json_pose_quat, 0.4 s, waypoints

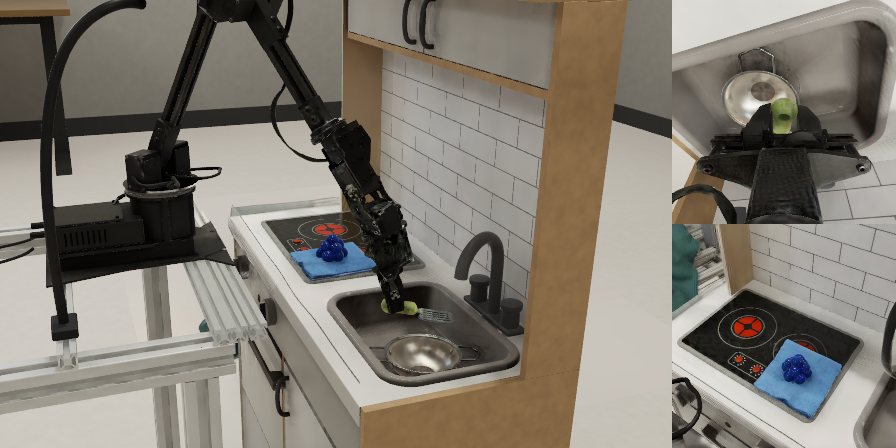R 260 -220 90, 28 -8 -95, 25 97 -1, 23. Camera -100 -1027 513, 31 89 -34, 95 -33 1
{"arm": {"position": [0.260, -0.220, 0.090], "rotation": [0.148, 0.126, 0.981, -0.023], "gripper": 0.023}}

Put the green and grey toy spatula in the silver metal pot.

{"arm": {"position": [0.258, -0.247, 0.068], "rotation": [0.139, 0.125, 0.982, -0.022], "gripper": 0.015}}
